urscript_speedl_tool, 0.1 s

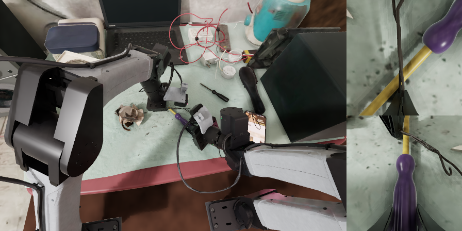R 91 520 229, -59 59 55, 68 0 74, 20. L -2 519 299, 26 96 0, -5 1 -100, 1. Camera 533, 6 89 46, 100 -6 0

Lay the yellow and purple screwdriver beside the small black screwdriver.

speedl(in_tool([-0.023, 0.016, -0.099, 0.14, -0.08, -0.06]), a=5) # right
rq_move(255) # right
speedl(in_tool([0.000, 0.000, 0.000, 0.00, 0.00, 0.00]), a=5) # left
rq_move(255) # left
